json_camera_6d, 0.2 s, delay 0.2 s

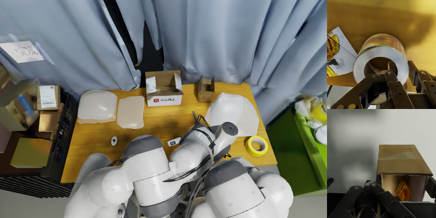R 30 525 1026, -8 42 90, -1 91 -42, 67. L 276 258 1109, 0 52 86, 98 -16 10, 26. Camera 1127, 0 -51 -86
{"right": {"position": [0.030, 0.525, 1.026], "rotation": [0.996, 0.049, 0.071, -0.014, 0.906, -0.424], "gripper": 0.067}, "left": {"position": [0.276, 0.258, 1.109], "rotation": [-0.188, -0.842, 0.506, 0.982, -0.159, 0.100], "gripper": 0.026}}

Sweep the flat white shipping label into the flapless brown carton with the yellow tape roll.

{"right": {"position": [0.030, 0.525, 1.026], "rotation": [0.996, 0.048, 0.071, -0.014, 0.906, -0.423], "gripper": 0.066}, "left": {"position": [0.290, 0.254, 1.114], "rotation": [-0.182, -0.847, 0.499, 0.983, -0.155, 0.096], "gripper": 0.034}}
